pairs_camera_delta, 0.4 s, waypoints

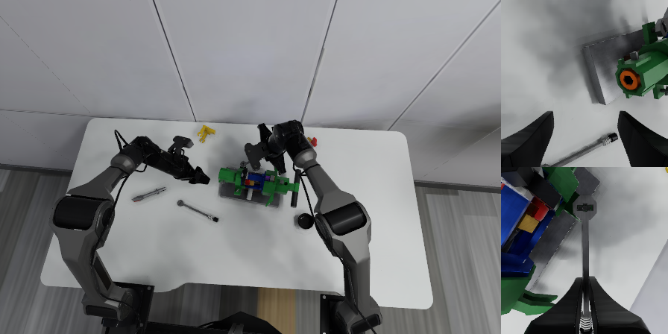R 48 -39 940, -21 21 96, -40 -91 11, 6. L -167 33 940, 58 36 73, 71 21 -67, 70. Camera 958, -1 -38 -92

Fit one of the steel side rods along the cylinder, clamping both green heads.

R: position x=+1 y=+3 z=+9 rotation rx=-0.6 ry=-0.1 rz=-0.1 grip=-6 | L: rotation rx=+0.1 ry=+0.0 rz=+0.0 grip=+1
